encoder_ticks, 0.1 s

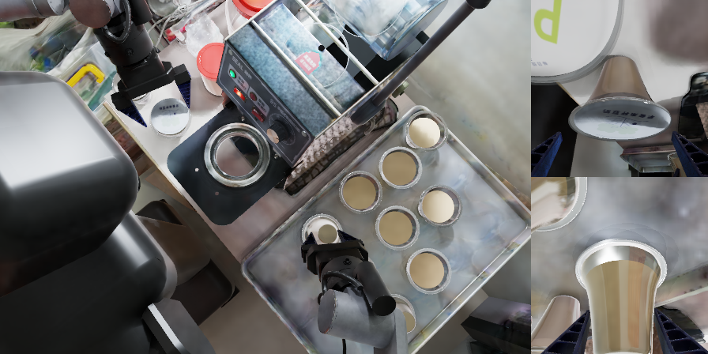R joints -12 -89 36 -120 -82 35 66, 304 -263 70, 24 34 -91, -82 58 0, 59. L joints -8 62 -13 -123 88 82 -21, 210 175 97, -14 -48 -87, 96 -27 -1, 103. Camera 191 -191 951, 11 13 -99, 76 -65 0
1908,1034,2456,678,1114,2442,2803,59,1961,2754,1899,644,3054,2976,1811,103

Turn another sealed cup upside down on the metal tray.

1908,1062,2470,696,1141,2440,2802,55,1955,2738,1879,656,3033,2969,1817,103
